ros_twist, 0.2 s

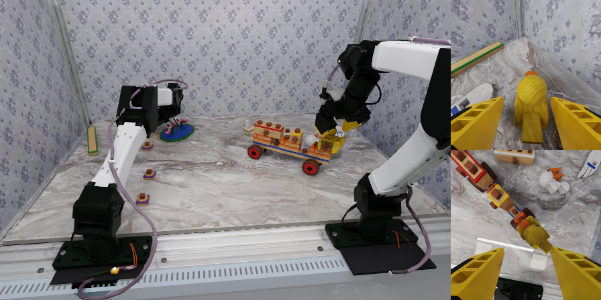R 238 -292 167, 36 8 -93, 20 -98 0, 69. L 622 318 38, 45 74 -50, 85 -52 0, 70. Camera -441 78 510, 86 -8 -50, -9 -100 0

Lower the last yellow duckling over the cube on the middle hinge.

right_twist: {linear: {x: 0.000, y: 0.000, z: 0.000}, angular: {x: 0.00, y: 0.00, z: 0.00}}
right_gripper: {position: 0.070}
left_twist: {linear: {x: -0.004, y: -0.002, z: 0.003}, angular: {x: 0.02, y: 0.02, z: 0.00}}
left_gripper: {position: 0.070}
